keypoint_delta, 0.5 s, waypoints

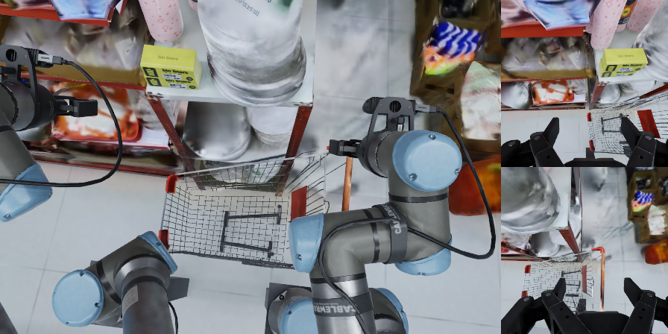R 232 724 259, 3 92 40, 100 0 -8, 88. L -356 672 337, 8 87 49, 99 -1 -15, 88. Camera 893, 0 96 29, 100 0 0

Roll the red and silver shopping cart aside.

R505528499500503496500503495 L511511501502497502503497505
